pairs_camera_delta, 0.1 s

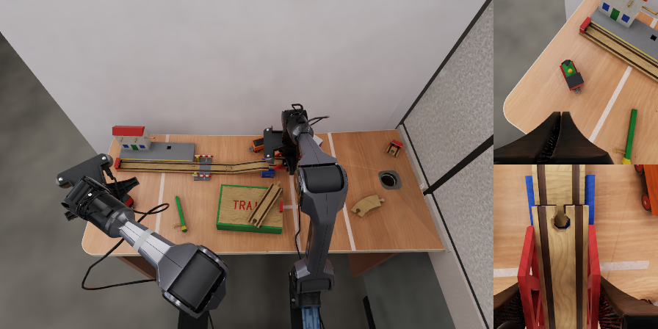R 141 -9 1000, 4 50 86, 2 -86 50, 49. L -351 85 763, -26 11 96, 83 -48 28, 1. Camera 921, 0 -50 -86

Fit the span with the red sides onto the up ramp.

R: position x=+0 y=+4 z=+3 rotation rx=+0.1 ry=+0.0 rz=+0.1 grip=-13 | L: position x=+0 y=+0 z=+0 rotation rx=+0.0 ry=-0.1 rz=+0.0 grip=+1
